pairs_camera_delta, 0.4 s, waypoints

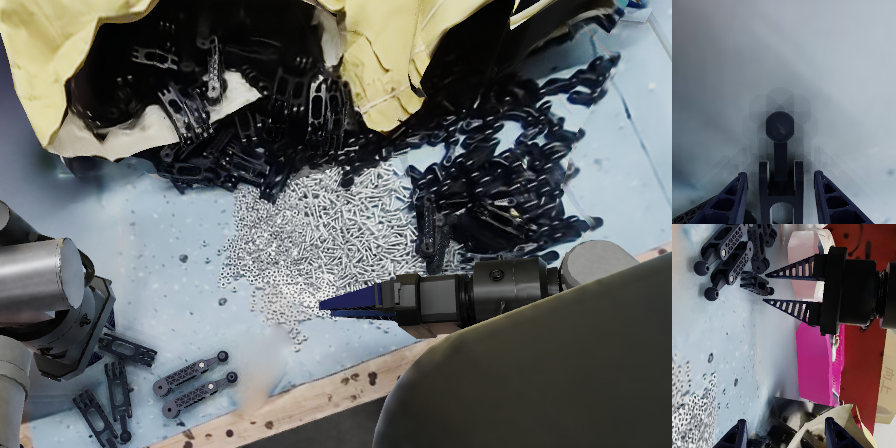R -3 96 882, -95 15 27, -31 -28 -91, 40. L -291 145 983, -1 31 95, 32 -90 30, 35. Camera 998, 0 -31 -95

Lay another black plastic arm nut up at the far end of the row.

R: position x=+0 y=+0 z=+0 rotation rx=+0.0 ry=-0.1 rz=+0.1 grip=+1 | L: position x=+2 y=+0 z=+1 rotation rx=+0.0 ry=+0.1 rz=+0.1 grip=+1
